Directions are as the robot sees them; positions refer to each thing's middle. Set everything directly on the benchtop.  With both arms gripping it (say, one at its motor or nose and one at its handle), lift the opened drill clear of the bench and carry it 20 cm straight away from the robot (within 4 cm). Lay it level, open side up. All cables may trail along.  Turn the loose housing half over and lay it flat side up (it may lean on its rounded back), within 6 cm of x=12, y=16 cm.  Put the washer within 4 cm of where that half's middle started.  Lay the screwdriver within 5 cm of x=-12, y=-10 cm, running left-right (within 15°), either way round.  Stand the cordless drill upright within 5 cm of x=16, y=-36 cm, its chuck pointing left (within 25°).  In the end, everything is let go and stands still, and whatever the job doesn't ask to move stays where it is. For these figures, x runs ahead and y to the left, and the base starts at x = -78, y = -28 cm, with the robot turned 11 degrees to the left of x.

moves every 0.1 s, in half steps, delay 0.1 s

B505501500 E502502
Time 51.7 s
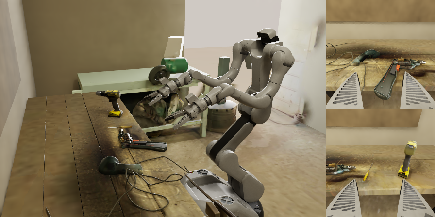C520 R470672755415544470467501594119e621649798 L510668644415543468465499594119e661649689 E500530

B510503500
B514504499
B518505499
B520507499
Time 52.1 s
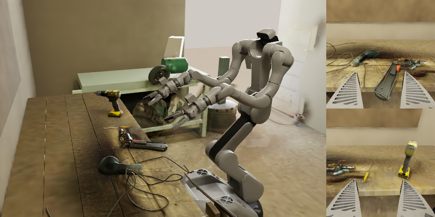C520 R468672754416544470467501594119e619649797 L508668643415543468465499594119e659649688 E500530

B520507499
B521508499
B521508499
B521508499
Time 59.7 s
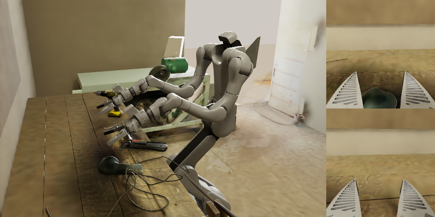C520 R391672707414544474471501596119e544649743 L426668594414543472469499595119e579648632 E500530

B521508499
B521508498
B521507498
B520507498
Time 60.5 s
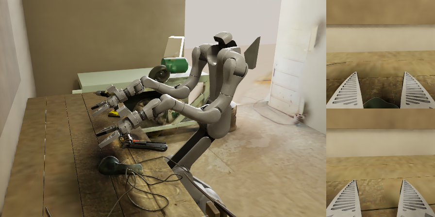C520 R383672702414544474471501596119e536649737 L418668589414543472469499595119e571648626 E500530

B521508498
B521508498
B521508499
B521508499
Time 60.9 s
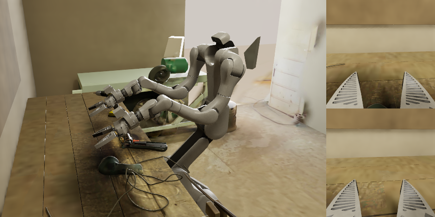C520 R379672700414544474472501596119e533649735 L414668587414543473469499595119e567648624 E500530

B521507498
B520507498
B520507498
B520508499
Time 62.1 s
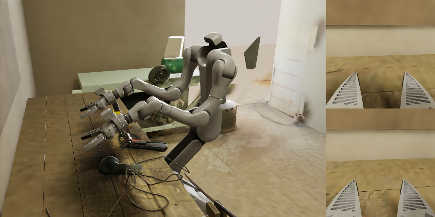C520 R367672693414544475472501596119e521649726 L401668579414543473470499595119e554648615 E500530

B520507498
B520508498
B521508498
B521508499
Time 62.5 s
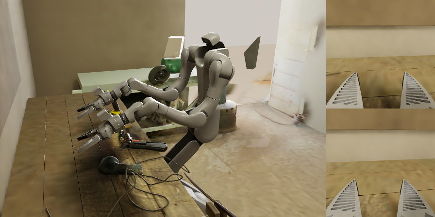C520 R362672690414544475473501596119e516649724 L396668577414543473470499595119e549648612 E500530

B521508499
B521508499
B521508498
B521508498
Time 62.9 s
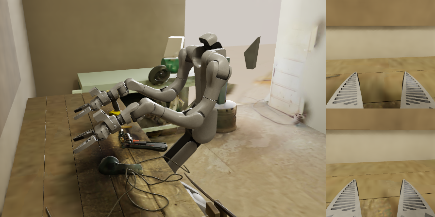C520 R359672688414544475473501596119e513649721 L392668575414543474470499596119e545648610 E500530

B520507498
B520507499
B520507499
B516506499
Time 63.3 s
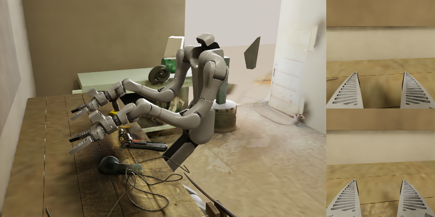C520 R354672685414544476473501596119e508649718 L387668572413543474471499596119e541648607 E500530

B511505499
B507504499
hold
hold
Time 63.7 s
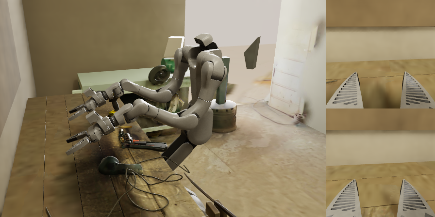C520 R352672684414544476473501596119e506649717 L385668571413543474471499596119e538649606 E500530

hold
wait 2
L527504502501502498491
L551510504501504496491
L592526506502508492480
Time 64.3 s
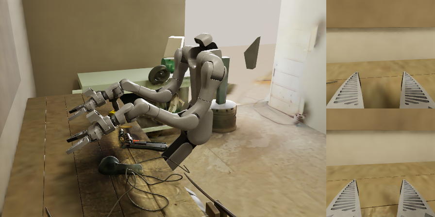C520 R352672684414544476473501596119e506649717 L387667571413543475472499596112e541649605 E500530

L618534510503510490485
L633542510501510490490
L632546513501512490500
L633548516501514488500
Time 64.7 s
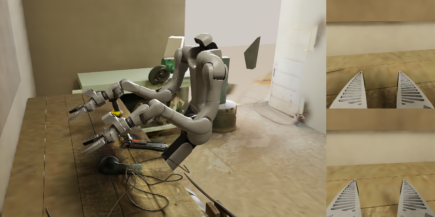C520 R352672684414544476473501596119e506649717 L411672573414547482479499598091e561653602 E500530

L632548518501514488500
L630550519501514490500
L629554523500516492500
L628554525500518492500
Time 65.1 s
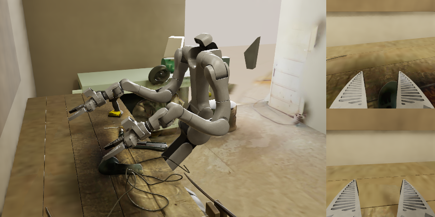C520 R352672684414544476473501596119e506649717 L433679575415552490488499599091e582652600 E500530

L628554527500518492500
L603544524500514494500
L579536521502512494500
L542520514501508496500
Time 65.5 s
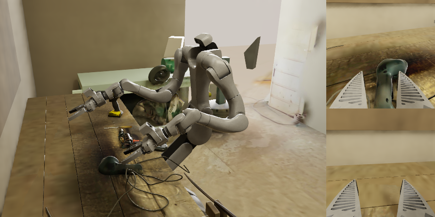C520 R352672684414544476473501596119e506649717 L454687579417555499498500600091e604646601 E500530

L517510507
L503502505
L503500505
L503500505
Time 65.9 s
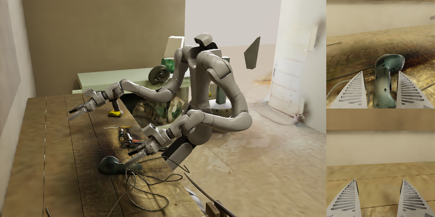C520 R352672684414544476473501596119e506649717 L457689580417556501500499600091e608644601 E500530

L501500504
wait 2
L486538504
L472578509
L475580499
L479560492
L488530492498498501460
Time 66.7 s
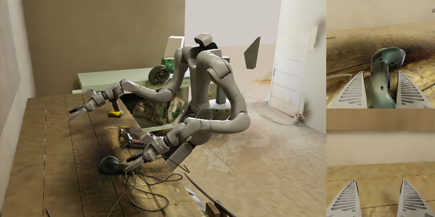C520 R352672684414544476473501596119e506649717 L454702582417556502501499600091e606646602 E500530

L494510492498498501460
L497502495500498500460
L501504496500498500460
L501504496500498500460
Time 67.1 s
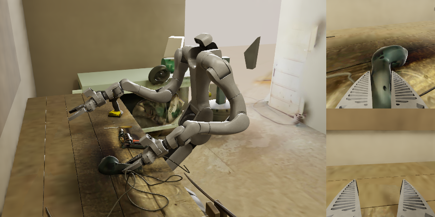C520 R352672684414544476473501596119e506649717 L453704582417555501501499600053e605646603 E500530

L501504496500498500460
L501502496
L501502496
L501502496
L501502498
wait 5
R522494488507494510494 L501492498
R545488476515486521494 L501480498
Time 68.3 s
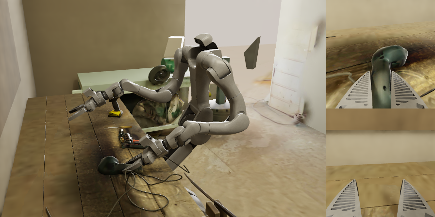C520 R352671684413543476473499596118e508650718 L452704582417555501500499600053e605646603 E500530

R581488459527476535483 L502460501
R604484449537472544486 L498440501
R618488445538468547485 L496430513510504503490
R617488451538466549492 L495428524519506506490
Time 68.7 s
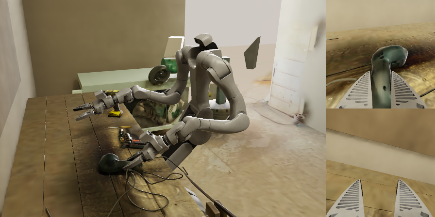C520 R368665673409525467461472588095e523657731 L453697581417556501499498600053e604646602 E500530

R617488451538464549492 L495426540535510508490
R620486447537462546500 L495422553547512510490
R620484447535460546500 L496422557556514508490
R618482447534460547500 L497424562560514507490
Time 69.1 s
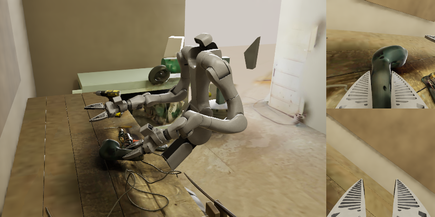C520 R390660662415504448457438565085e536657752 L454684589416550520506472596053e602647601 E500530

R617484449534458547500 L495422559561516505490
R617484451532456547500 L497422560561516505490
R617484455530456548500 L500422556562516503490
R617484455528454548500 L502422559562516501490e465496471
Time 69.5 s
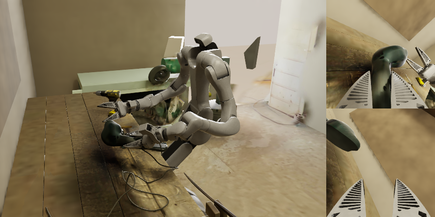C520 R417654650438491422471410533085e534651770 L454669602419531550517431570053e593648596 E500530

R615482456524454547500 L502422557561516499490e487476446
R610476459523454550500 L505434547557514496490
R609476463520454552500 L509440548559514492490
R606474464518454551500 L509440546559514490490e493468452
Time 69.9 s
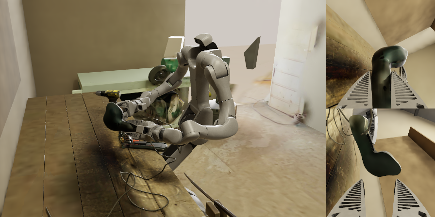C520 R438651642466490407493401514085e527645777 L455656613425509565520409537053e589646590 E500530

R583476472513462541500 L509454534546510493490e494476465
R560478480507472531500 L503466518533506493490
R530488490504486516500 L501480511518504497490
R509494496501496504500 L501486504506502502490
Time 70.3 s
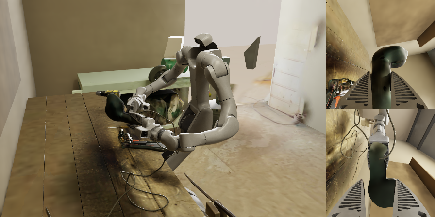C520 R453648637491492401517402506085e518642779 L456649619429494571516401507053e588642584 E500530

R504498499 L501486502e504494493
R504498499 L501488502e504494493
L502488501
L502486501
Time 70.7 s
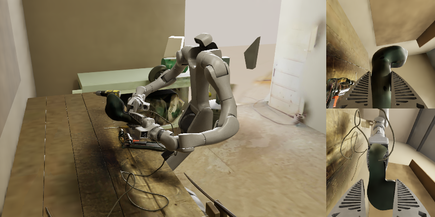C520 R453648637492492401517402506085e517641779 L456649620430493571516401507053e588642583 E500530

L502490501
L501492498
hold
hold
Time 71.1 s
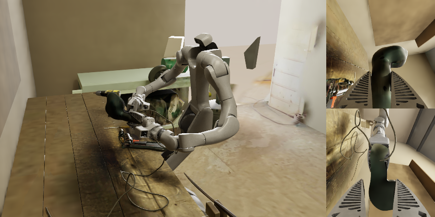C520 R454647637492492401517402506085e517641779 L456647620430492571517402506053e588642583 E500530

hold
hold
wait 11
R497498460502500499500
R494496421504502495500
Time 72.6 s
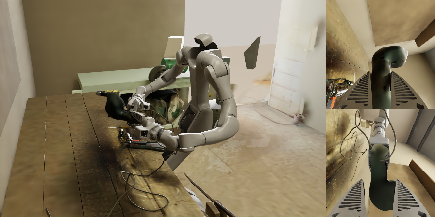C520 R454648636492493401516402506085e517642778 L456647620430492571517402506053e588641583 E500530

R488482419
R487478436
R487488465499500502460
R489494486499500502460
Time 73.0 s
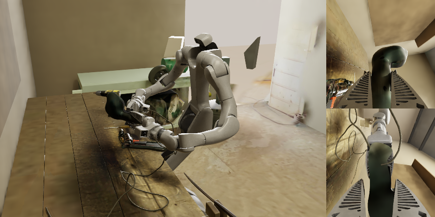C520 R454647622491494401514401505075e515646770 L456647620430492571517402506053e588641583 E500530

R494498498502502501460
R496500499502502501460
R498500499500500500460 L501502502
R498500501500500500460 L501502502
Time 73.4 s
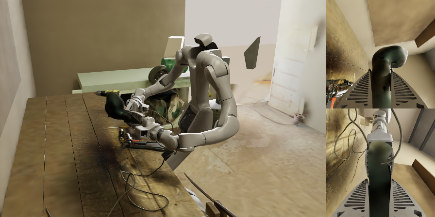C520 R453647621491494401515401504059e514647769 L456647619429492570517402506052e588641583 E500530

L501502502
hold
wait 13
L502500501500500500534
L502500501500500500534
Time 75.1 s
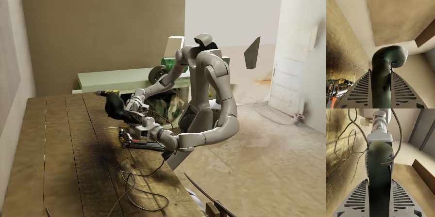C520 R453647621491494401515401504059e514647769 L456647619430492571517402506053e588641583 E500530

L514502487500500500531e518470474
L524502469500498500508e528456462
L540506449496498501500
L552508442496500501500
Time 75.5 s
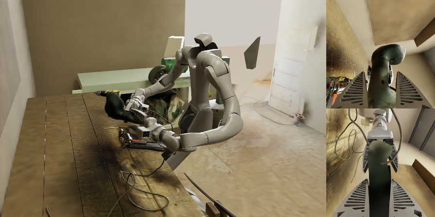C520 R453647621491495401515401504059e514647769 L461647616431491571518402505084e592635578 E500530

L547498474484510506500e521438456
L539490509474518511500e507428446
R487510494509500490490 L525478551460528522500
R474520490516500480490 L516470580453534526500
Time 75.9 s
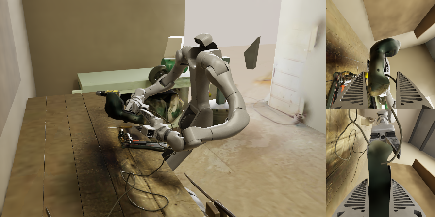C520 R452647621491496401514401503059e513646768 L469646616438497579524404515084e594625571 E500530

R459534484530500467490 L506462573460530524500e469438456
R447550480544500457490 L503458559471524521500e472438461
R438562478552502459490 L501462532485514514500
R424568476554506464490 L499464512497506510500
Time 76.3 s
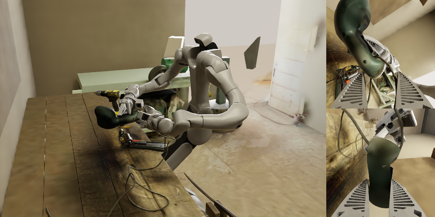C520 R443654618492521402487403481058e503644763 L472645628453513588539414533087e589615564 E500530

R427562470553508468490 L494476500502500507500
R427546464552508473490 L492490498e498478491
R429550456554512480490 L494492498e499474489
R431550453554516485490 L497500497
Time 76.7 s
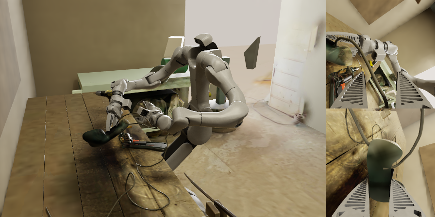C520 R430672614496559420463424446058e487638745 L472640630455510589543415532086e589613562 E500530

R436554448556524493490
R439558445556530500490
R455560447546526501490e482424353
R466562453537522502490e506424358
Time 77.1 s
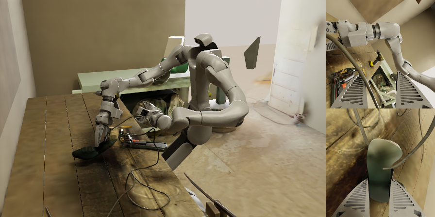C520 R418688606489586451448453429058e477627718 L471641629454511588543416532086e589611562 E500530

R472554475522514504490 Le496482493
R491546487507504504490 Le496482493
R501536498
R505530504
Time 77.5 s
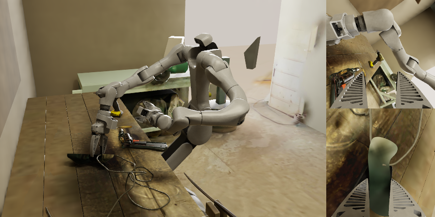C520 R413698601484591462443460428057e479619701 L471640629454511588543416533086e589609561 E500530

R507520506502500499529
R507516506502500499529
R507514506502500499527e493498508
R507510504502498499505e493498508
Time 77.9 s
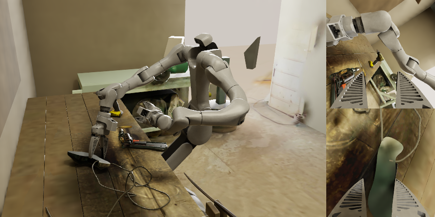C520 R414700601484591463443461428082e479619701 L471640629454511588543416532086e589609561 E500530

R494498505
hold
R506504502
R506504502
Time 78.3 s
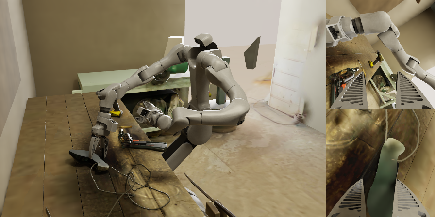C520 R413700601484592463443461428084e479619701 L471640629454511588543416532086e589609561 E500530

R504502501
hold
hold
hold
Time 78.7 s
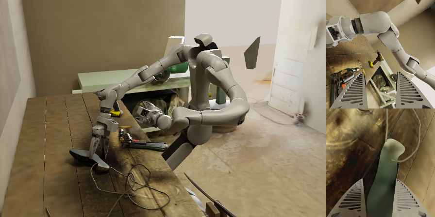C520 R414700601485592463443461427084e478619702 L471640629454511588543416532086e589609561 E500530

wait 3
R501482502
R503464505
R502436509
R499416512
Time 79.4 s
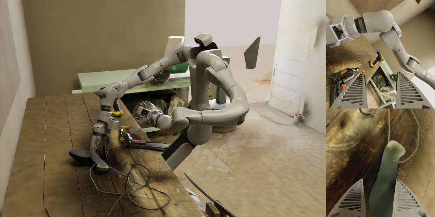C520 R415696602485592464444462426084e477618704 L471640629454511588543416532086e589609561 E500530

R502420530498506499500
R507434548498510499500e460482572
R516468582499518496500e463494599 L485512502490506491483
R508482609499526496500 L470524504482510482483
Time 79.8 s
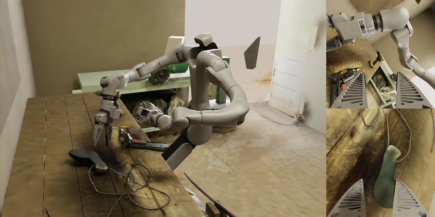C520 R419684609486592464440463429084e471617715 L471642630455512588541415533081e586608560 E500530

R518500624500528492495 L444530498466516473462
R529514629501528490495 L426536497456522466472e329454473
R528516631501528490495e501496619 L416536488445524467473e299424481
R528516631500528492500e502484620 L408538486437528465490e270366495
